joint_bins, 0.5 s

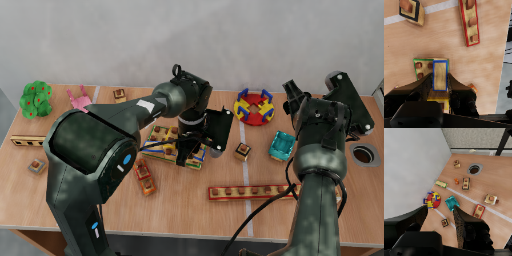R joints -17 64 -50 -3 43 48, 286 -243 201, 61 -20 -77, -74 -50 -46, 53. L joints -31 102 -67 1 60 72, 287 -6 64, 1 0 -100, -98 21 -1, 30. Camera -112 -31 712, 58 3 -81, 6 -100 0

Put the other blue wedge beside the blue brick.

128 128 128 128 128 128 138 128 128 128 128 128 128 1
